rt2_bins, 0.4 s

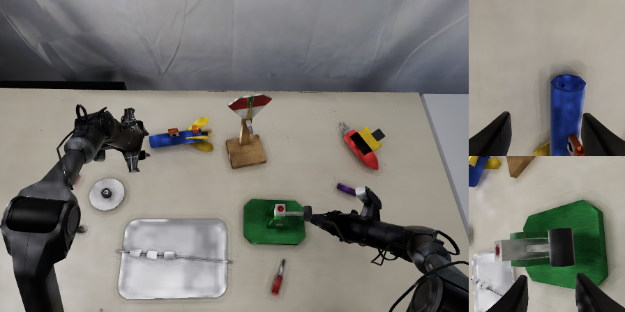R 266 -250 113, 42 65 -63, -7 -67 -74, 35. L 495 196 77, 34 -27 -90, 94 11 32, 51. Camera -4 -3 926, 48 -5 -88, -2 -100 4

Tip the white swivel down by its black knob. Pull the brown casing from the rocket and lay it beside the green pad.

0 133 124 119 137 124 130 162 137 121 128 124 125 128 121
